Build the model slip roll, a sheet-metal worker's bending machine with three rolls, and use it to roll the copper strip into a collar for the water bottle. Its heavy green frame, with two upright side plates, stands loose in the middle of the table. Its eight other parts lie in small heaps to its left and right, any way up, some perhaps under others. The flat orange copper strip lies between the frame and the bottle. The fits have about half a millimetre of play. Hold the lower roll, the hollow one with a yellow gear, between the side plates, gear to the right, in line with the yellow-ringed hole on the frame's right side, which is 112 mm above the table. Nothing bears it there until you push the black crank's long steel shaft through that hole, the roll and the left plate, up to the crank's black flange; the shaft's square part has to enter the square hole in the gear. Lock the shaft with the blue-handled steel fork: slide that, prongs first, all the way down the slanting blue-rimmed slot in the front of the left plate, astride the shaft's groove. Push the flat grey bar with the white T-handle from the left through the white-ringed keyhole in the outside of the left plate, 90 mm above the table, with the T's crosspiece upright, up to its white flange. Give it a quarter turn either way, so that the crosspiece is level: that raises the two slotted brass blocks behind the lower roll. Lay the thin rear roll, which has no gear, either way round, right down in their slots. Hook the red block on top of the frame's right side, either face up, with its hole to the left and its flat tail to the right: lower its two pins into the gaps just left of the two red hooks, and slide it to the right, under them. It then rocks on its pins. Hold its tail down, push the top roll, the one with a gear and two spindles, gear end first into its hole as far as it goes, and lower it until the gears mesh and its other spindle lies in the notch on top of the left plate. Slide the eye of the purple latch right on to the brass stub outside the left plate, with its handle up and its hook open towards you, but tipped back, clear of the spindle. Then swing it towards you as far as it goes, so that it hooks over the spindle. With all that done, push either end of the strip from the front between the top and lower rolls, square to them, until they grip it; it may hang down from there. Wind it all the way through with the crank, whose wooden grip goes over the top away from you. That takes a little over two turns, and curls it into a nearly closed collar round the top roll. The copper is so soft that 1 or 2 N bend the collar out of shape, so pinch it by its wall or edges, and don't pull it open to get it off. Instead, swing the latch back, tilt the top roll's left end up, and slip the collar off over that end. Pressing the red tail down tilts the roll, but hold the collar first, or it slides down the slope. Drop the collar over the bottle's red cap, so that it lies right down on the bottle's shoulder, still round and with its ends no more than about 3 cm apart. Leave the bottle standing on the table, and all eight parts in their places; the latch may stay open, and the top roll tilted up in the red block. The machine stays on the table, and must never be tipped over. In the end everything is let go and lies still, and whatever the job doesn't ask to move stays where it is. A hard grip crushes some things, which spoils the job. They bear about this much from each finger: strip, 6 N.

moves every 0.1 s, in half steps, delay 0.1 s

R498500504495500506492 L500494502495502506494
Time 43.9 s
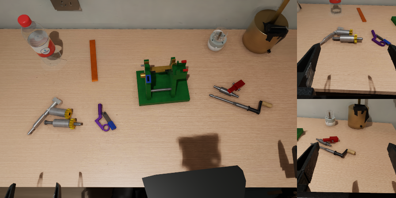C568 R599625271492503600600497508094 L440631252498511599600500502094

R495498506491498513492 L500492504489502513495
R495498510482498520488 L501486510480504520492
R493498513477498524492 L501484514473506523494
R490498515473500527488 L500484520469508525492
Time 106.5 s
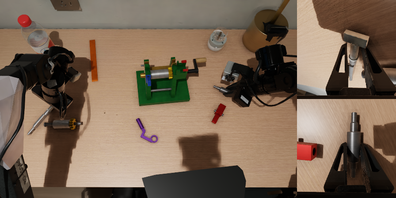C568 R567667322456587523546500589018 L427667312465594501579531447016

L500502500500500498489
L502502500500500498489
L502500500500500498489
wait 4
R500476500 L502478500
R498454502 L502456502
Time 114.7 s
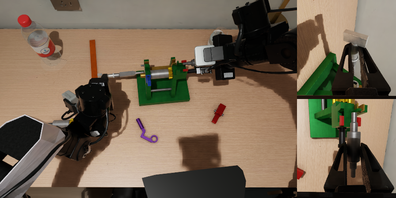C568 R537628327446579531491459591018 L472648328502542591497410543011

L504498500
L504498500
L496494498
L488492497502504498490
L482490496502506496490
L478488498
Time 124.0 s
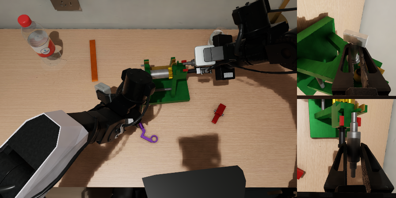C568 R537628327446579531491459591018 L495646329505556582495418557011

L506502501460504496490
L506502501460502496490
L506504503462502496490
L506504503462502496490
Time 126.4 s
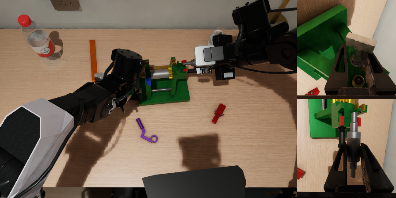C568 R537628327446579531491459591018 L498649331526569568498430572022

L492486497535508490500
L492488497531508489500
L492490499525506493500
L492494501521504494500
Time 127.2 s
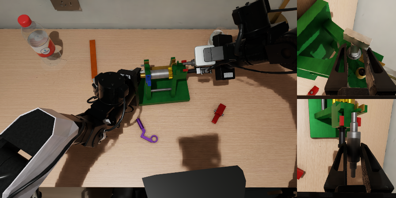C568 R537628327446579531491459591018 L498646330537543582495413548022

L496500504
L496500502
hold
hold
hold
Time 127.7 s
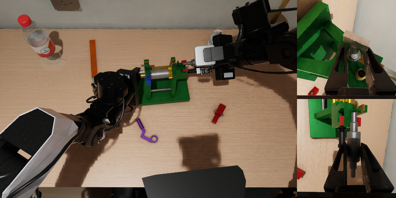C568 R537628327446579531491459591018 L497646330537544582496413548022

hold
L500500500500500500478
L500500500500500500478
L500500500500500500489
L500500500500500500489
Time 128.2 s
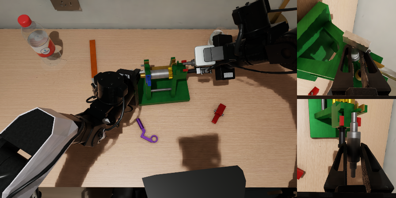C568 R537628327446579531491459591018 L497646330537544582496413548012

L500500500500500500489
L504498498494500497490
L508498497488502497490
L506498499476502495490
L504498498468502497490
L504500498464500496490
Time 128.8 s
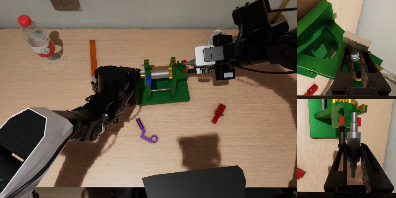C568 R537628327446579531491459591018 L497646330538552577495418558012

L504502498462500496490
L504502498462502496490
L504502500462502496490
L504502500462500496490
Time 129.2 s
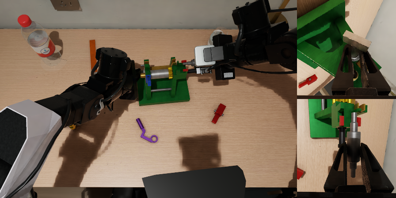C568 R537628327446579531491459591018 L497647330539569561493436577011

L504502500460500496490
L504502500462502496490
L504502500462502496490
L504504500462500496490
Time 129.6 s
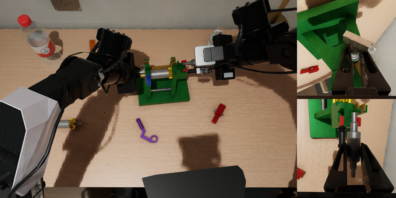C568 R537628327446579531491459591018 L497647330541582541492459591011

L504504500464500496490
L506504503472502497490
L506506503478502498490
L506506503488500499490
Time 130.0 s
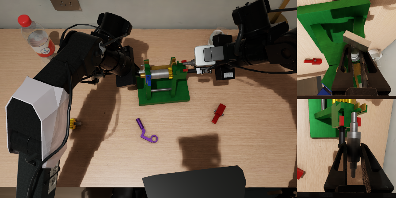C568 R537628327446579531491459591018 L497647329542588522492480598012

L506506503
L506502501
L504502500
L504502500
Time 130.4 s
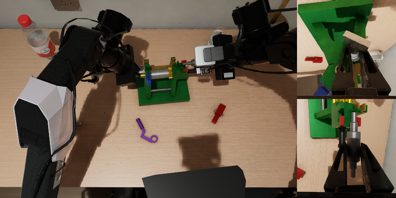C568 R537628327446579531491459591018 L497647329542589519491483598012

L504502500
L504502500
L504502500
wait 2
L502500500494500499490
L502502500490500499490
L502504500492500499514
L502504500496500500512
L500504500498500500509
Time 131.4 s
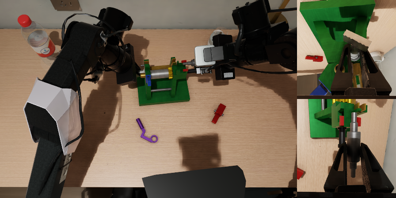C568 R537628327446579531491459591018 L498647329543589516491487599017

L498504498
L496502496
L498500498
L496494502508500501500
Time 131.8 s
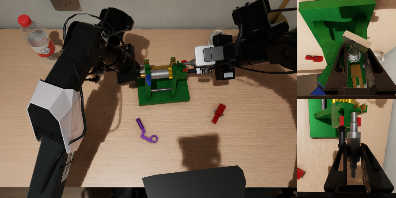C568 R537628327446579531491459591018 L498648329543589515491488599022

L496490504518500500500
L492480497528500503500
L493466491536502502500
L495466489540502502500
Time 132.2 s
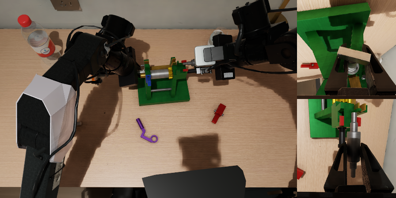C568 R537628327446579531491458591018 L498651331541588525491476597022

L495468489542500502500
L497470488540500502500
L497476488540502502500
L497480490540502502500
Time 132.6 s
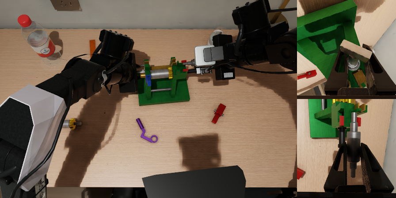C568 R537628327446579531491458591018 L498650332539578548492451587022

L497482490540500502500
L495486489538500504500
L497488492536500504500
L497488494528500503500
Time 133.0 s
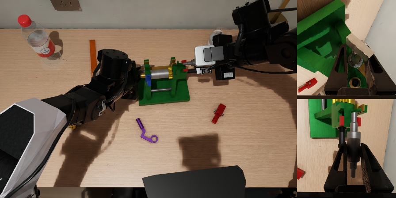C568 R537628327446579531491458591018 L497649331538564567494430571022

L497490494522500502500
L496490496512500501500
L498488498
L498488498
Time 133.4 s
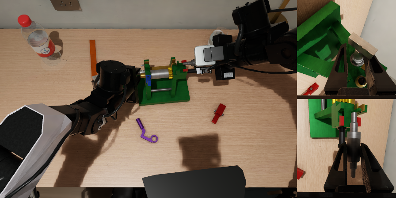C568 R537628327446579531491458591018 L497649331538556574494422563022

L498488498
L498488498502500500477
L498488498502500500477
L499498494500500502489
